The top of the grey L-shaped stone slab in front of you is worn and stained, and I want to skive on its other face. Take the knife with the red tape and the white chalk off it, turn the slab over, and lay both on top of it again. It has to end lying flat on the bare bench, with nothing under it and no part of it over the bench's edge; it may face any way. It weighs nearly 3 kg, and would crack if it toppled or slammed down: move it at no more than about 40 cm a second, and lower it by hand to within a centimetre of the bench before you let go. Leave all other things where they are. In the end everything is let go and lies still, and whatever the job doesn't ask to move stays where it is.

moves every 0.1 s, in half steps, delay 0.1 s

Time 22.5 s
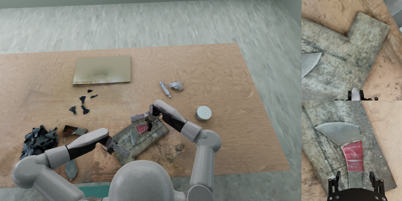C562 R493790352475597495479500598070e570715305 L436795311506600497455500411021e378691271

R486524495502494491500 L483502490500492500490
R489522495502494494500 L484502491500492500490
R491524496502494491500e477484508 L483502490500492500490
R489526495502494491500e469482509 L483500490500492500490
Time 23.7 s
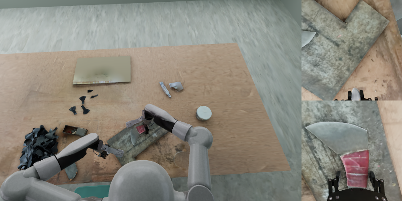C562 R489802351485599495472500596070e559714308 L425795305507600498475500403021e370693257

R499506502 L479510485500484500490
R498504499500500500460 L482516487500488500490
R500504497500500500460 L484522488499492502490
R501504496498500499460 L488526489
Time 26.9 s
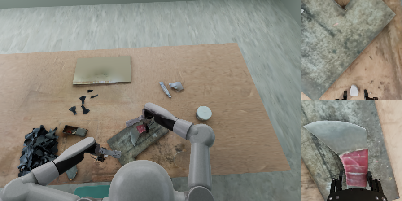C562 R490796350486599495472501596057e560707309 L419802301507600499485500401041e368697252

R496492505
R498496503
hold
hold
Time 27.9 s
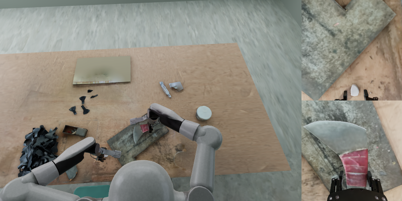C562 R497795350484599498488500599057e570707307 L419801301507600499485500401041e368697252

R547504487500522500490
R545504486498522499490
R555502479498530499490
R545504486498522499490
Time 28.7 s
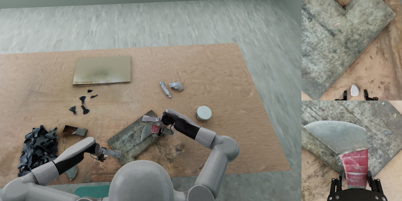C562 R518795345485599504526500597057e590712297 L419801301507600499485500401041e368697252

R555502479499530502490
R546506484499522502490e536498472
R546504484498522499490
R556498484500530500490
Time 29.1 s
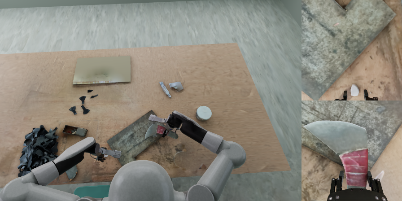C562 R527795342485599506543501590057e597713291 L419801301507600499485500401041e368697252

R550500492501520498490
R548502488500520497490
R557500483500530500490e534486463
R548500488501522498490
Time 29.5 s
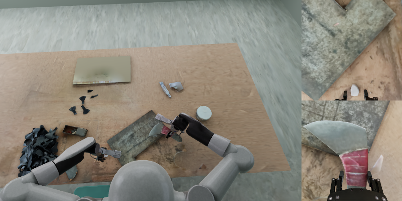C562 R537795339487599509559501581057e604710285 L419801301507600499485500401041e368697252

R547502487500522497490
R554502480497530500490
R548504485498522499490e523480472
R545504486500522500490e521476471
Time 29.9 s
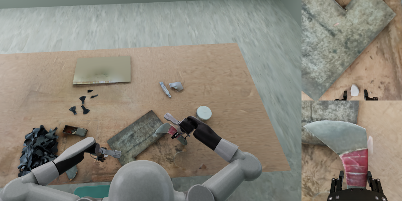C562 R547795337489599511573501568057e610709278 L419801301507600499485500401041e368697252

R558498485501530498490
R547500490501522498490
R543502485500520500490
R555502479500530500490
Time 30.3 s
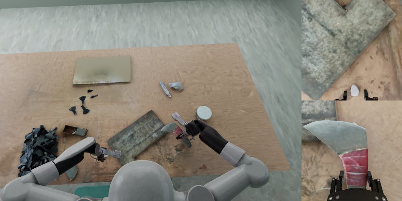C562 R557795335491599513584500554057e614706272 L419801301507600499485500401041e368697252

R548504485498522499490
R543504485497522500490
R556504481500532500490
R548504485500522497490
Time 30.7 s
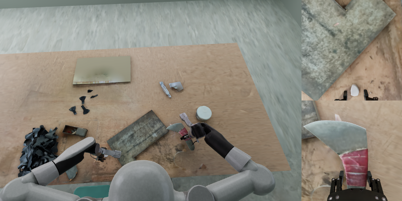C562 R566795332494599515593500536057e617704265 L419801301507600499485500401041e368697252

R543504482497520500490
R556502481499530502490
R549504487500522497490
R545504483498522499490
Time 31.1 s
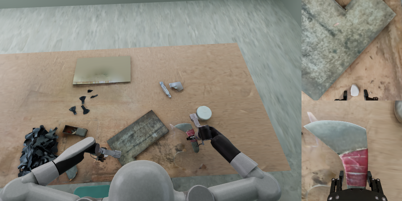C562 R577795330497599516598500519057e620703257 L419801301507600499485500401041e368697252

R555504479499532502490
R549504484500522497490
R546504484498522499490
R556504481499532502490
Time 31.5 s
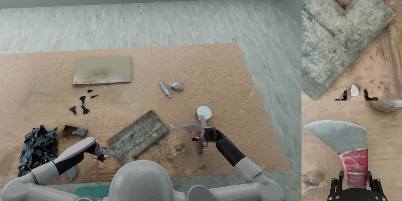C562 R586795327500599516600500501057e621702251 L419801301507600499485500401041e368697252

R566516481500532497490
R552528483498526499490
R528542486497514500490
R514552491
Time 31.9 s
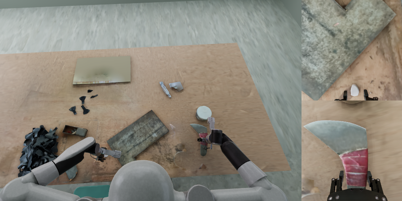C562 R597798325503599516598500481057e622701247 L419801301507600499485500401041e368697252

R502542491
R499528494
R500514497500500500514
R500506497500500500513
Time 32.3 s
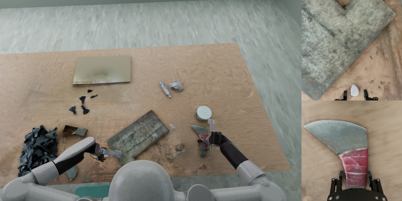C562 R598805324503599515598500480057e622702249 L419801301507600499485500401041e368697252

R499504494498498499511
R499504494
R499504494
R498504496
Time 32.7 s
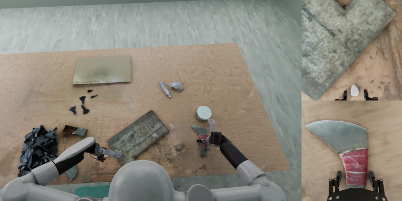C562 R598805324503599516598500480068e622702249 L419801301507600499485500401041e368697252

R498504496
R500502497
hold
R494472501502498501500
R486442505503496500500
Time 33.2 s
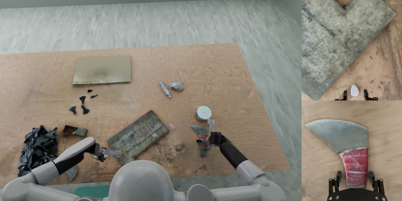C562 R597804324503599515598500481068e622702249 L419801301507600499485500401041e368697252

R459430529511488498500
R430436545518478499500
R426458547514480501460
R434478546509484502460
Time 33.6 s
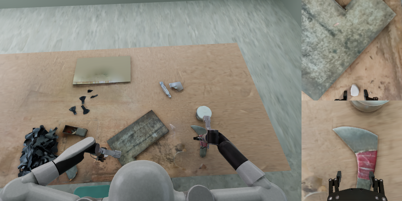C562 R588793329503597522600499491062e622701249 L419801301507600499485500401041e368697252

R436486543504486501460
R440490545504488501462
R439496547504488501474
R440498545504488501490
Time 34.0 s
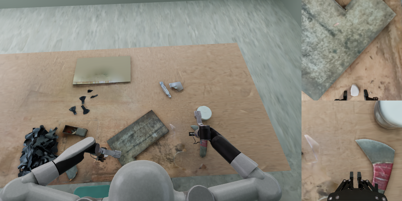C562 R575791337500597526600500501005e619703259 L419801301507600499485500401041e368697252

R437496546503488502500
R439496547503488502500
R439496547504488501500e473522550
R438498544504486501500e473524547
